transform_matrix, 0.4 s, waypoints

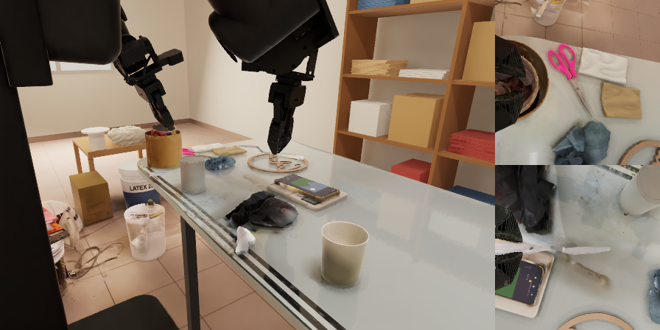R 351 -146 115, -6 13 -99, 94 34 -1, 13. L 230 239 123, 42 21 -88, 5 -98 -21, 18. Camera -172 -722 340, 57 76 -32, 80 -60 1
right matrix: -0.334 0.941 -0.057 0.351 0.932 0.339 0.130 -0.146 0.141 -0.010 -0.990 0.115; gripper: 0.013
left matrix: 0.907 0.053 0.418 0.230 -0.039 -0.977 0.210 0.239 0.420 -0.206 -0.884 0.123; gripper: 0.018

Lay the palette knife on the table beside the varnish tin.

right matrix: -0.800 0.589 -0.116 0.339 0.584 0.808 0.078 -0.019 0.139 -0.005 -0.990 0.118; gripper: 0.000
left matrix: 0.907 0.053 0.419 0.221 -0.039 -0.977 0.209 0.234 0.420 -0.206 -0.884 0.167
